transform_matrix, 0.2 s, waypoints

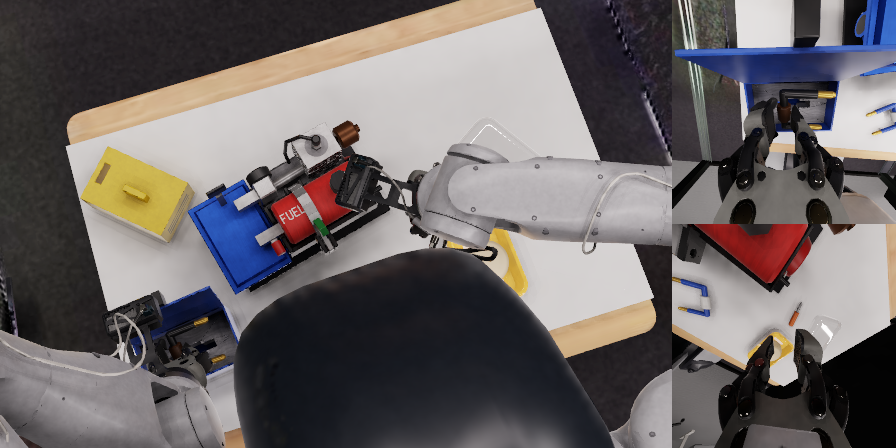R 351 -167 151, 23 5 -97, 80 -59 15, 28. L 252 214 100, 42 4 -90, 11 -99 1, 17. Camera 140 21 1270, 19 -6 -98, -29 -96 0
right matrix: 0.563 0.795 0.225 0.351 0.809 -0.586 0.049 -0.167 0.171 0.155 -0.973 0.151; gripper: 0.028
left matrix: 0.898 0.115 0.424 0.252 0.107 -0.993 0.041 0.214 0.426 0.009 -0.905 0.100; gripper: 0.017

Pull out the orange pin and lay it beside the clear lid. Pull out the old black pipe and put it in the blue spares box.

right matrix: 0.414 0.862 0.291 0.347 0.886 -0.456 0.089 -0.144 0.209 0.220 -0.953 0.159
left matrix: 0.900 0.115 0.420 0.253 0.106 -0.993 0.046 0.217 0.422 0.003 -0.907 0.079; gripper: 0.000
